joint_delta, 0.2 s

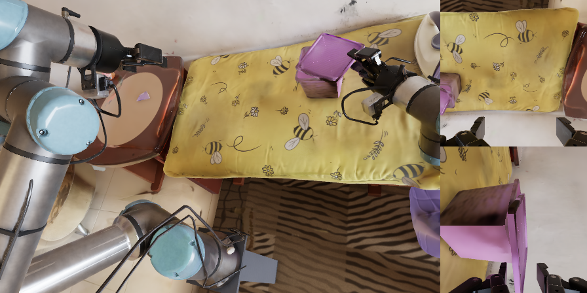R joints 111 -41 116 -245 -71 87, 565 49 73, 76 63 -16, 12 10 99, 42. L joints 72 -126 113 -104 -81 -16, 378 457 363, 47 1 -88, -1 100 1, 88. Camera 6 2 729, 36 48 -80, 21 -88 -44

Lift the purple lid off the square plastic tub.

R502502492505498500460
